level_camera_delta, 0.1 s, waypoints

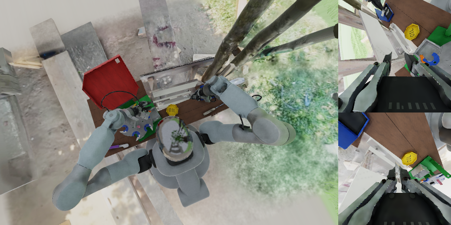R 161 1032 298, -39 92 3, -43 -15 -89, 11. L -119 962 232, 53 72 46, -28 65 -70, 33. Camera 1626, 0 98 18, 100 0 0

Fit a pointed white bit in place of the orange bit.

R464467496507466508489 L558478511522525493495
